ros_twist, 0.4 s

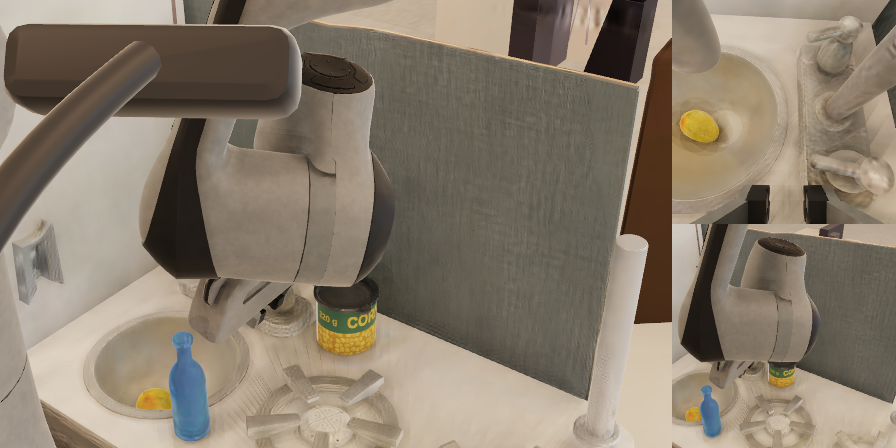R 375 86 51, 5 31 -95, 100 0 5, 19. Camera -170 -389 590, 69 49 -53, 58 -81 0

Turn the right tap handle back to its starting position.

twist: {linear: {x: 0.000, y: 0.037, z: 0.001}, angular: {x: 0.00, y: 0.00, z: 0.00}}
gripper: {position: 0.020}
